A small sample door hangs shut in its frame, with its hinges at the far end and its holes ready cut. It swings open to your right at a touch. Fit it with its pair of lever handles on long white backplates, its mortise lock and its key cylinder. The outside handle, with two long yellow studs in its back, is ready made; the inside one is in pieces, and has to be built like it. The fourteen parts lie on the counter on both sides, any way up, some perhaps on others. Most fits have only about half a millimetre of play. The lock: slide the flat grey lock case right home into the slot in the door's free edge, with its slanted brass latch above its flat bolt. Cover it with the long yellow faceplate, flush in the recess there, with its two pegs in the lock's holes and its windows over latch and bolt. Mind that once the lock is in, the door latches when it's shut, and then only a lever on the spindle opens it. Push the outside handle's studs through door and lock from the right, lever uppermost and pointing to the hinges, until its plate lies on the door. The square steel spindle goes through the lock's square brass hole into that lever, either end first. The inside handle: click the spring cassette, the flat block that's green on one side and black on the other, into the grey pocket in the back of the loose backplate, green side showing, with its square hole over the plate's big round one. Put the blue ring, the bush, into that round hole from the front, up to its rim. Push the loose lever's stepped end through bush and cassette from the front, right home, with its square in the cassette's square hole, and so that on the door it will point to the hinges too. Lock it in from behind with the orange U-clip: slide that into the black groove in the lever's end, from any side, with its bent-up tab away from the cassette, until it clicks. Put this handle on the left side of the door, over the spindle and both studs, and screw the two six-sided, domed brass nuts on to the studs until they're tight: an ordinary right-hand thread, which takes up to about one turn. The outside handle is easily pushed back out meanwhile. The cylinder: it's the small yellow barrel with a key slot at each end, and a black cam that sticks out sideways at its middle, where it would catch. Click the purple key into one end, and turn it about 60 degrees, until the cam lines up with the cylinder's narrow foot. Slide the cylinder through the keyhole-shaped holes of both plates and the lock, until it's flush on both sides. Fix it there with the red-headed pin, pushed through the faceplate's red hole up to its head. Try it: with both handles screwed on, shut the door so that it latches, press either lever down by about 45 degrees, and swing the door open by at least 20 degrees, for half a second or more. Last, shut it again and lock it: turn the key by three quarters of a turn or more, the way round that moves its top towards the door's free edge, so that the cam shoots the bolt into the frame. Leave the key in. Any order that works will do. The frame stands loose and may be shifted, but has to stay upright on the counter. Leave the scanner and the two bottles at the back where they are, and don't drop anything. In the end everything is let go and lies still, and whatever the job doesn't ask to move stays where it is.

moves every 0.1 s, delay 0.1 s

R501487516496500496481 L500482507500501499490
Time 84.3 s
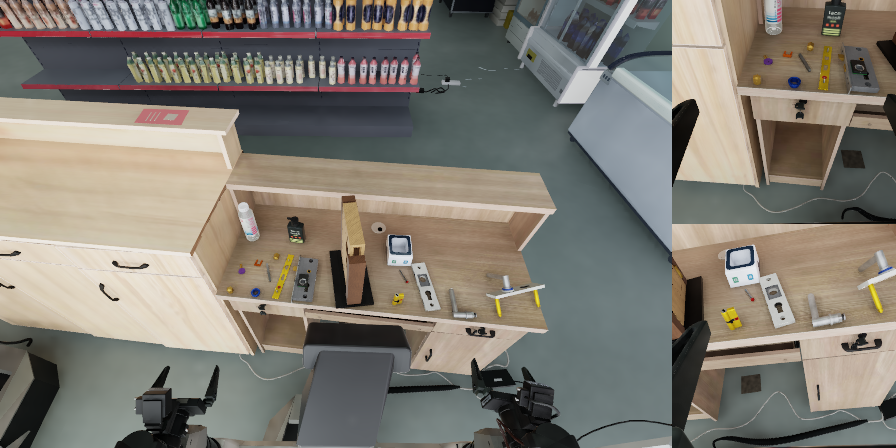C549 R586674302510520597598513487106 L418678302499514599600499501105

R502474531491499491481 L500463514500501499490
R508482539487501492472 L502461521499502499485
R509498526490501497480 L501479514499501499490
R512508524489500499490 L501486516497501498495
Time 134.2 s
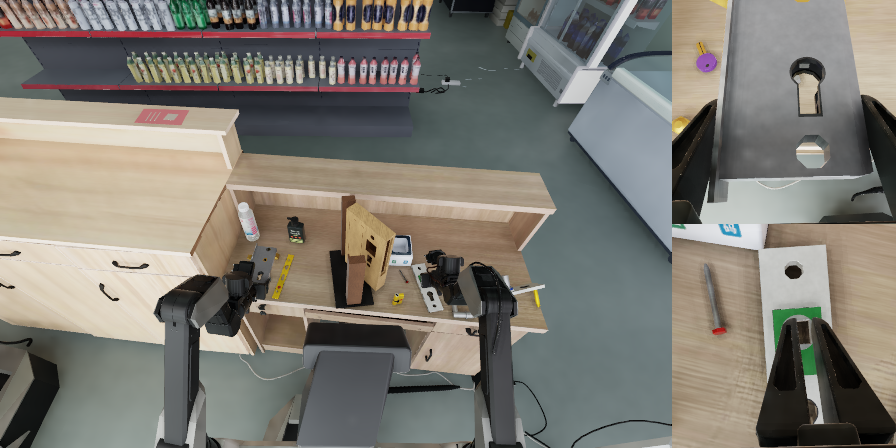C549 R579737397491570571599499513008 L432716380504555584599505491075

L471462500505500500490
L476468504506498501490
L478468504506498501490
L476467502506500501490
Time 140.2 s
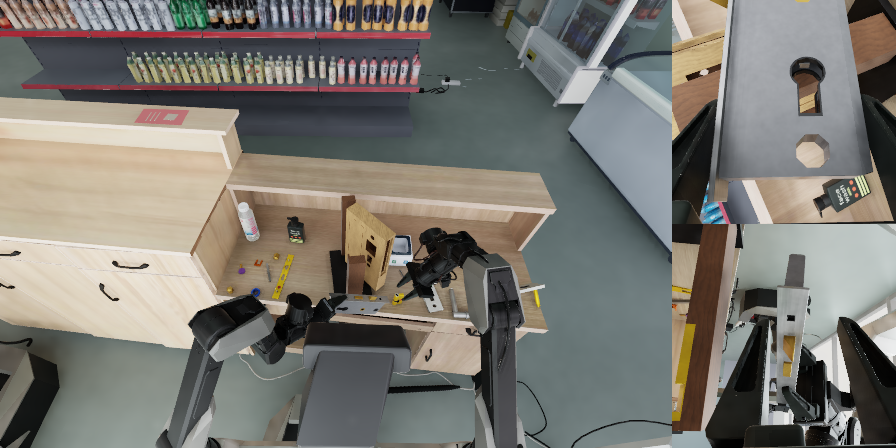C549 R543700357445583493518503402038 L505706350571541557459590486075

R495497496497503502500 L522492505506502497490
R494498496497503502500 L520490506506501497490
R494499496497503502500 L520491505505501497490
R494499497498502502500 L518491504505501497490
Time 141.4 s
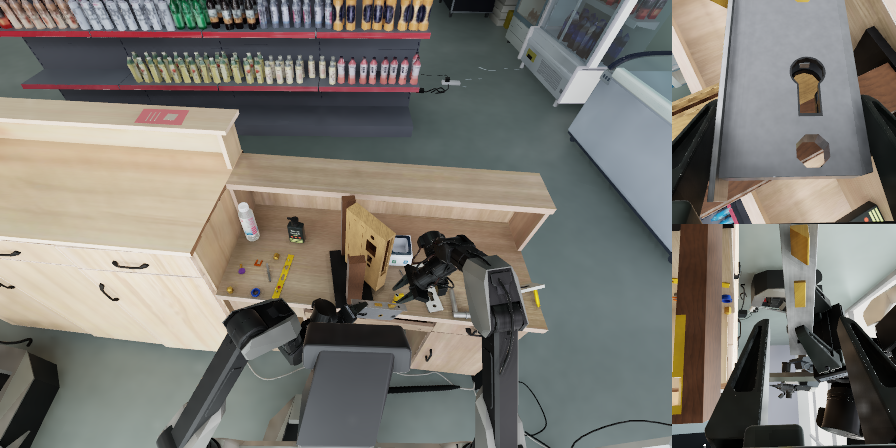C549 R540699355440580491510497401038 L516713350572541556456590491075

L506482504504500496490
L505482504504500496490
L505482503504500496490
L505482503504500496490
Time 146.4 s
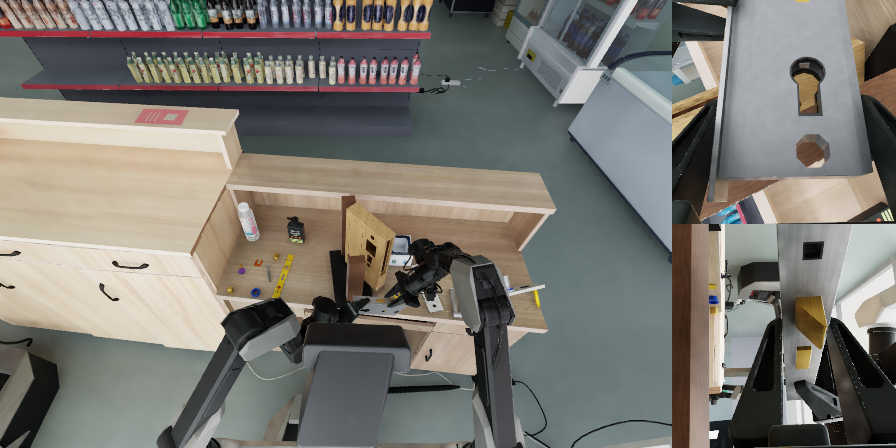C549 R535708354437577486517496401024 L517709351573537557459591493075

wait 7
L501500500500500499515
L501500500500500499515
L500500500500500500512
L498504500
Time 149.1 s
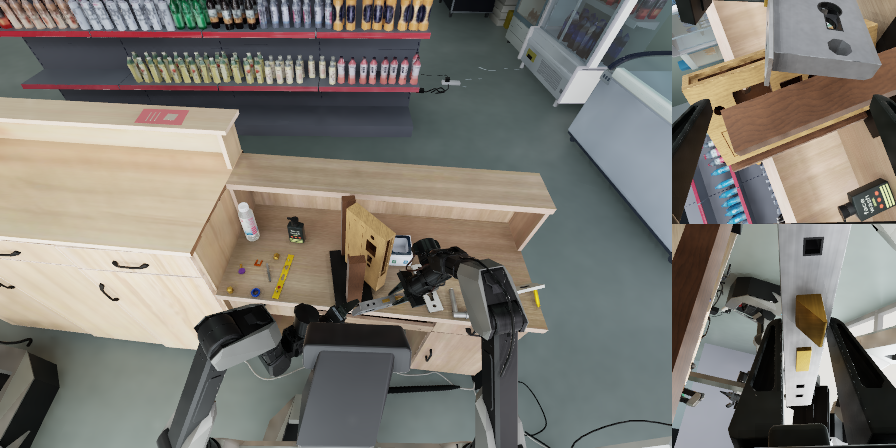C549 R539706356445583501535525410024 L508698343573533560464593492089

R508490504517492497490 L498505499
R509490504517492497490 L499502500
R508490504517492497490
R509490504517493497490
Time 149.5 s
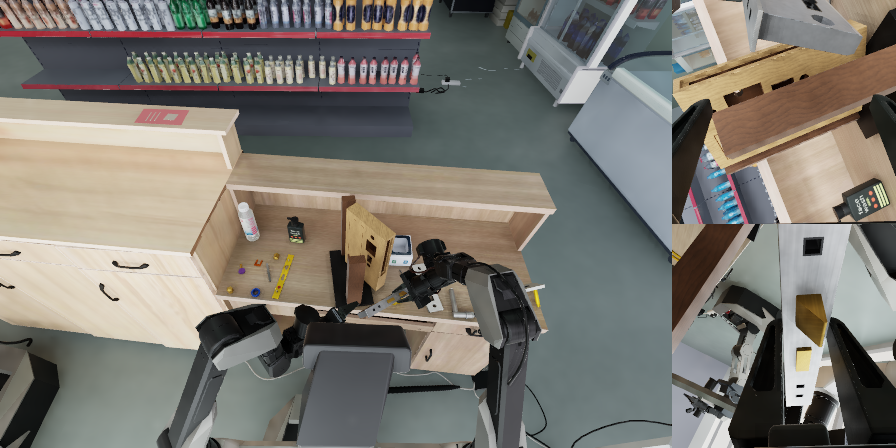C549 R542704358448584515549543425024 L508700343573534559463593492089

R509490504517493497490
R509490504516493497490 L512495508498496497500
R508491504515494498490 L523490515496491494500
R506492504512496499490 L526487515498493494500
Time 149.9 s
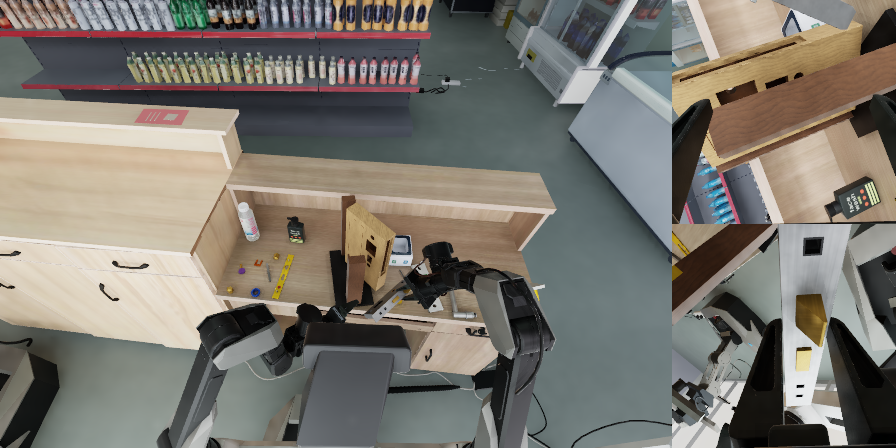C549 R545702359449582526558555440024 L512698347569534563468594484089

R507492504512496498490 L527486514498494493500
R507492505514494497490 L528486518497491492500
R507493504511496498490 L525487514498493494500
R507492504511496498490 L526487514498493494500
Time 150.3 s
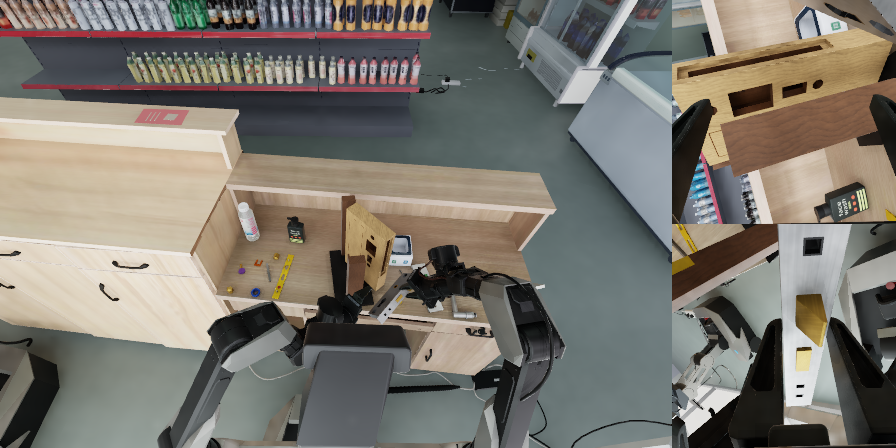C549 R547701360450580534565560453024 L522694353565531570479595477089

R507492504514494498490 L527486517497491493500
R505492504512495499490 L524487514498493493500
R506492504513495498490 L513492506500497497500
R508491506516493497490 L504497502
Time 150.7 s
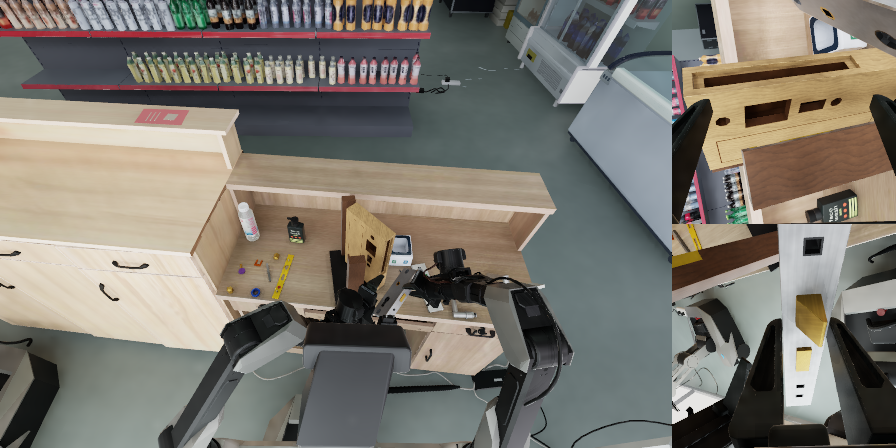C549 R549700361449576541570564468024 L529690357561529574487595473089

R509490505517493497490
R509490505518493498490
R509490505518492498490
R510491506517493497490
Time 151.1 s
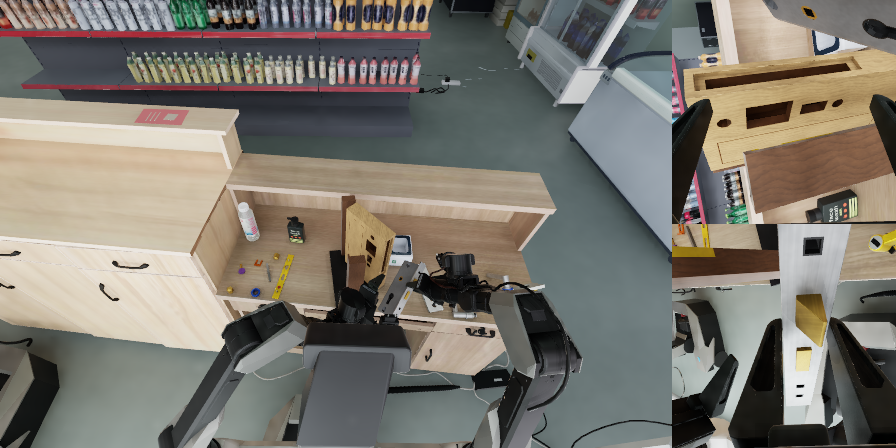C549 R552697362447568551576565492024 L529690357561529574487595473089

R510491506517493497490
R510491506518492497490
R510492506517493497490
R511493506517493497490
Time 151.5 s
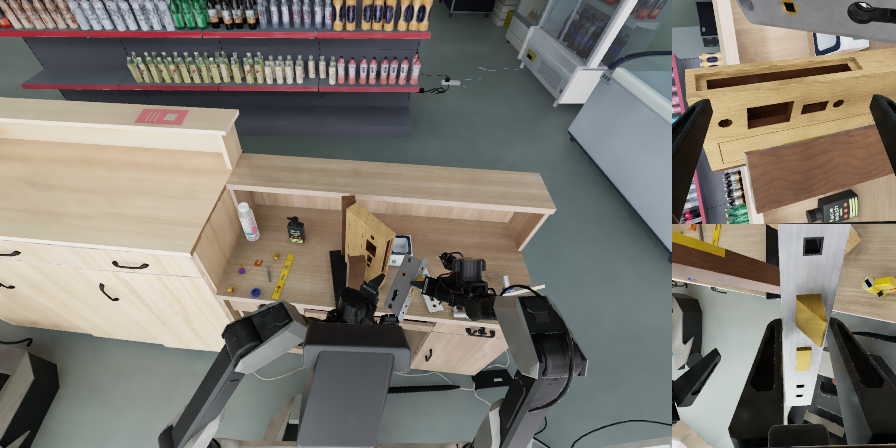C549 R555695364443557559578559519024 L529690357561529574487595473089

R510493506517493497490
R511494506517493497490
R509496506517493497490
R508497507517494496490
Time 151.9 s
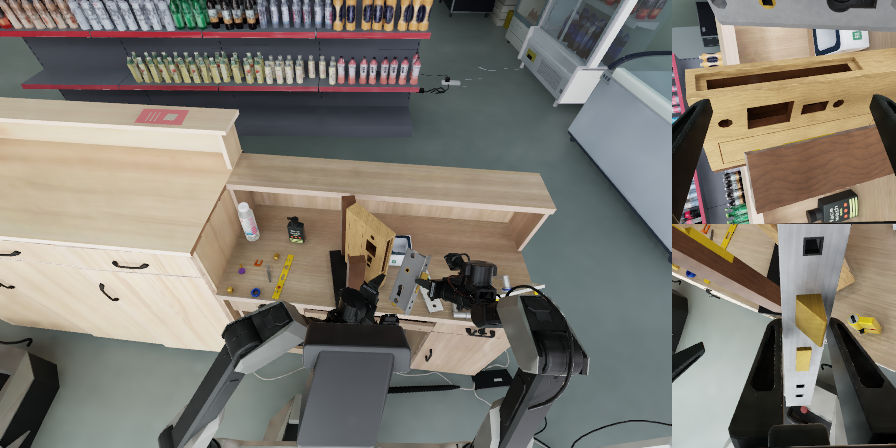C549 R558692366438545564578547542024 L529690357561529574487595473089

R506501508516495495490
R504503509516496494490
R500506511517496493490
R497508511517496493490
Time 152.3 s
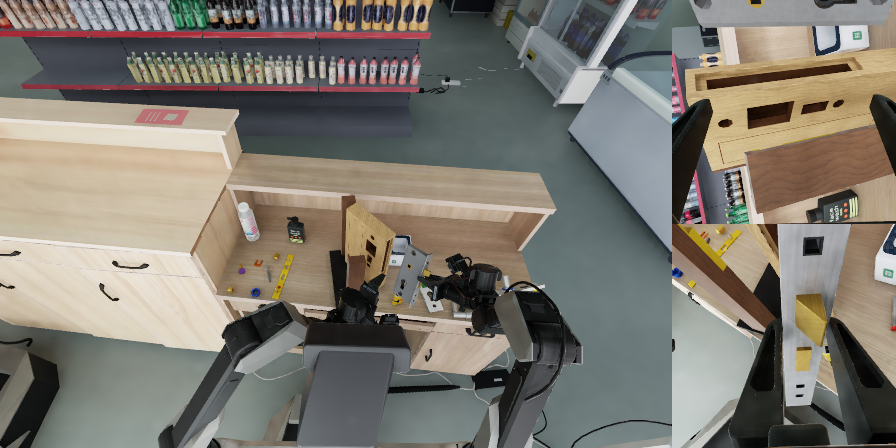C549 R559693369438536569578530554024 L529690357561529574487595473089

R495510511515497492490
R494511510513498493490
R495507507510499495490
R496506506508499496490
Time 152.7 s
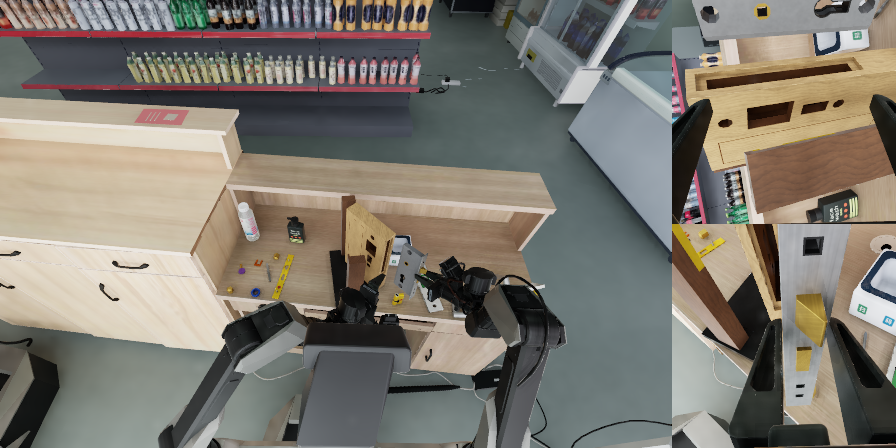C549 R558696373439530573578512561024 L529690357561529574487595473089

R496504506508499496490
R496503507508499497490
R495501507506499498490
R495499507504500499490
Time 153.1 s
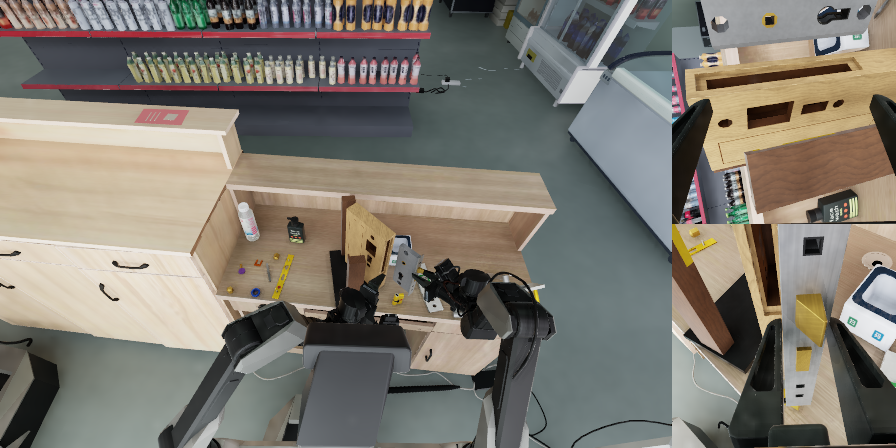C549 R557698375439527574578504563024 L529690357561529574487595473089

R496496508504500499490
R497494506504500499490
R499495504
R499496502
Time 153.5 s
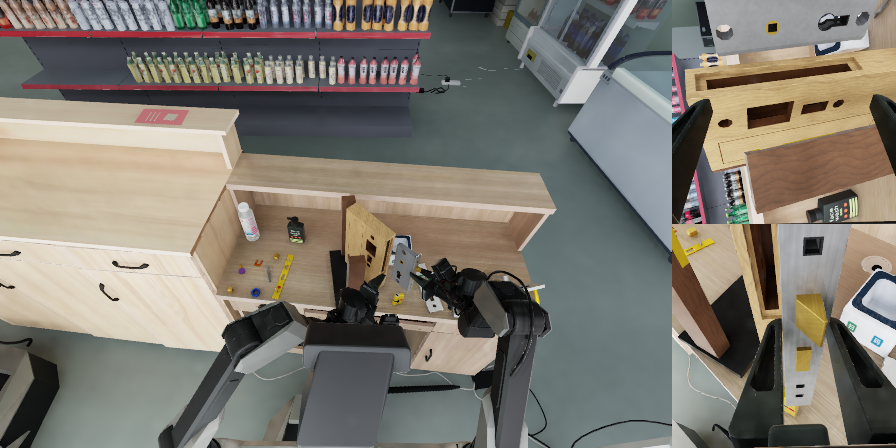C549 R556698376439527574578503563024 L529690357561529574487595473089

R500496502
R500495502
R500495502
R500496502
R499497502
R500498501
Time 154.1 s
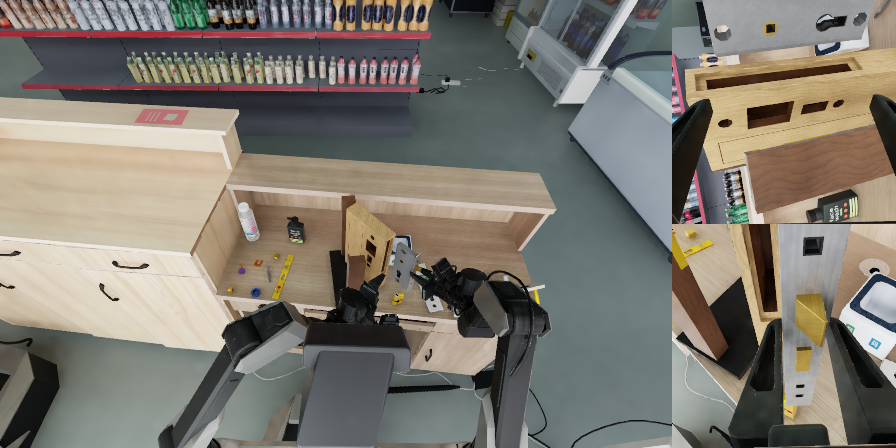C549 R556698376439526575578502563024 L529690357561529574487595473089

hold
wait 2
R495497497500501501490
R490495494501503502490
R490497493
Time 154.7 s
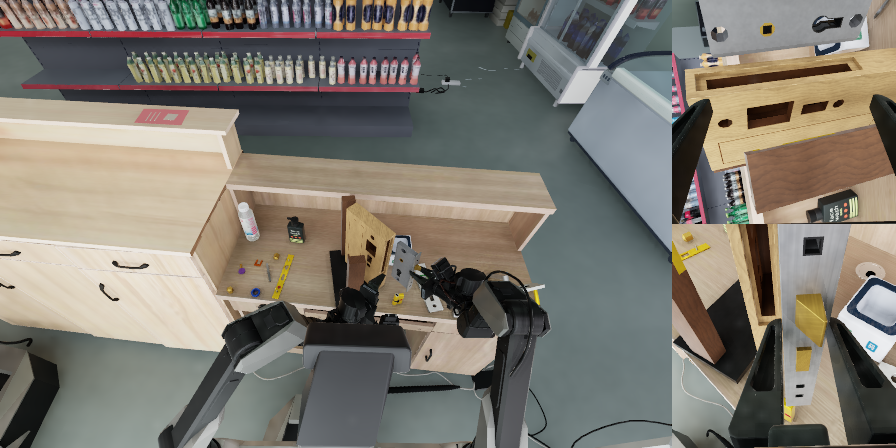C549 R554696376441524577579501561024 L529690357561529574487595473089

R490498493
R491498494500501501490
R491496494501502501490
R491499495
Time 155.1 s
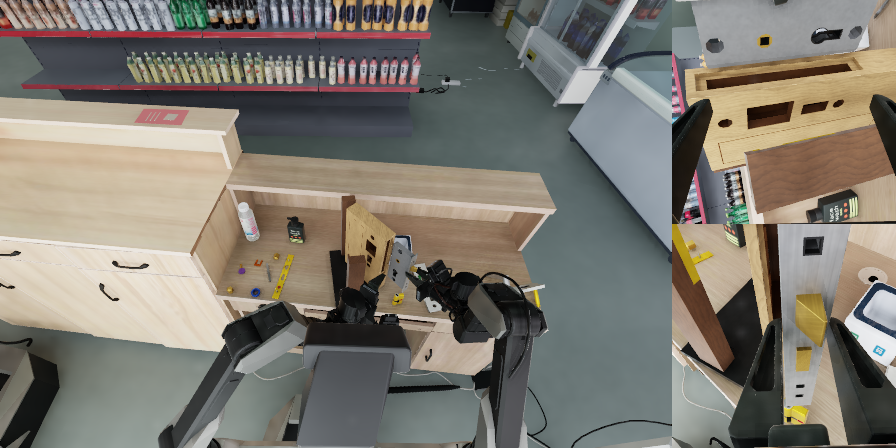C549 R551695374442522578580501560024 L529690357561529574487595473089

R491500496499501501490
R493500497
R494500500
R495500503
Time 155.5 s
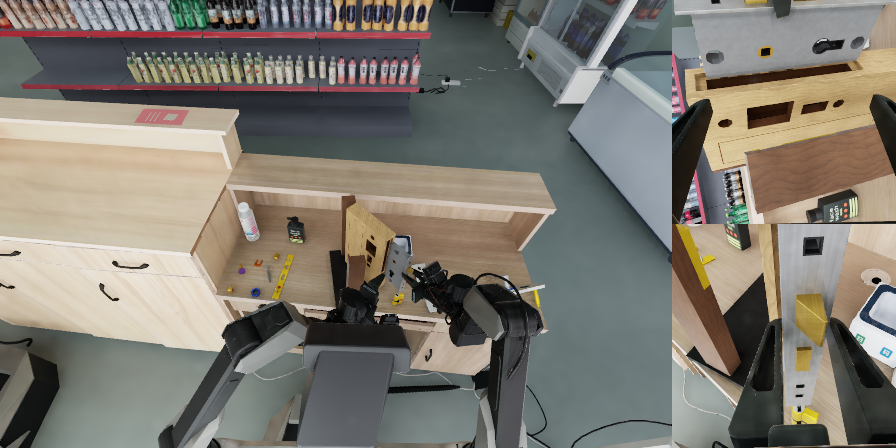C549 R549695374442523578581501559024 L529690357561529574487595473089

R497500503
R498501501
R499502500
R499502500
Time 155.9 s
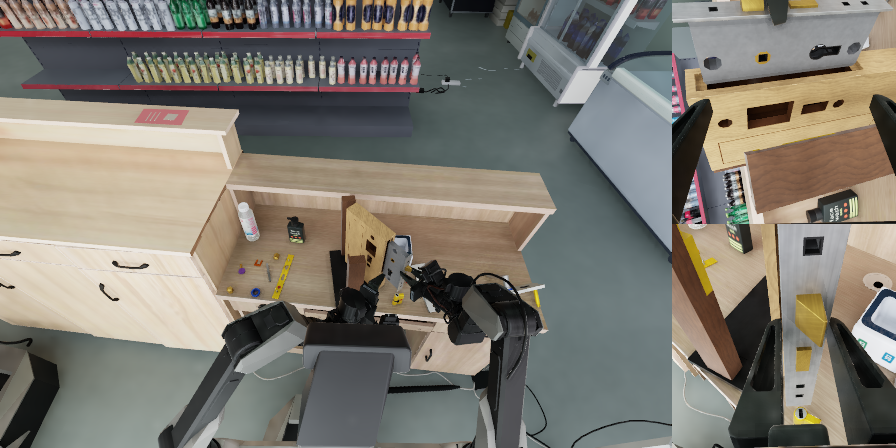C549 R548695374442522579581501559024 L529690357561529574487595473089

R500502500
R500502500
hold
hold
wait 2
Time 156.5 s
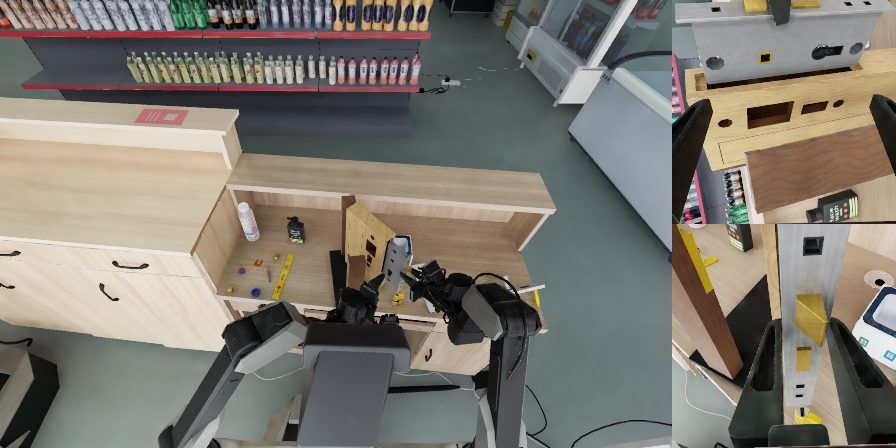C549 R548695375442523579581502559024 L529690357561529574487595473089

hold
R498500501
R497500502
R497499503
R497499503
R497499504
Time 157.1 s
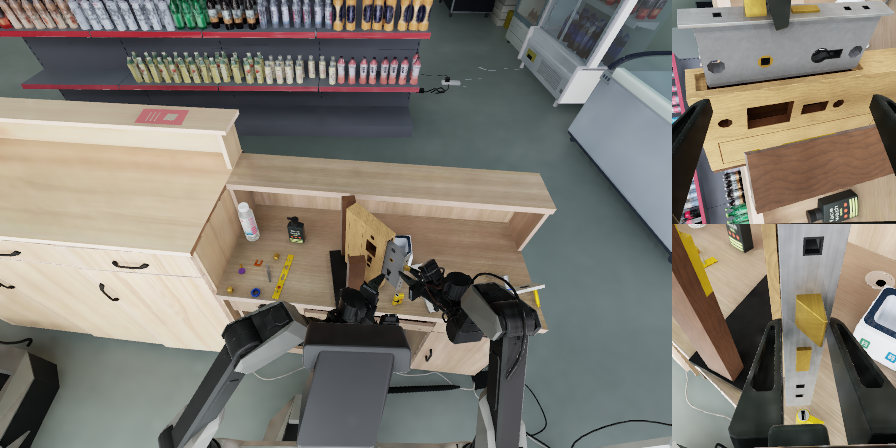C549 R547695376442523578581502559024 L529690357561529574487595473089

R497500504
R497500503
R496500503
R495500504
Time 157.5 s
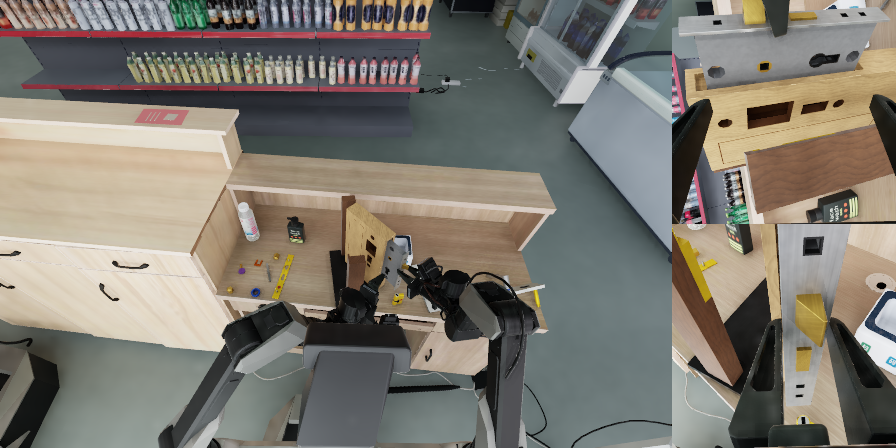C549 R546695377442523579581501559024 L529690357561529574487595473089

R494500506
R495500505
R495500505
R495500505
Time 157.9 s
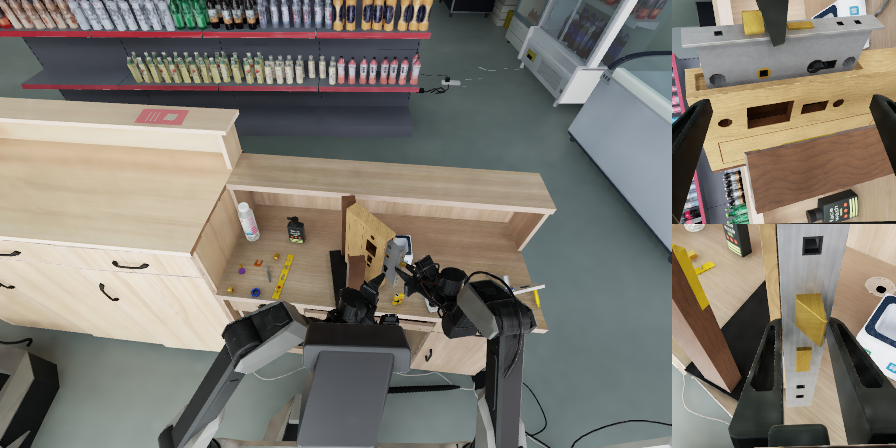C549 R544695379443523579581501559024 L529690357561529574487595473089

R495500505
R495500505
R494500505
R495500505
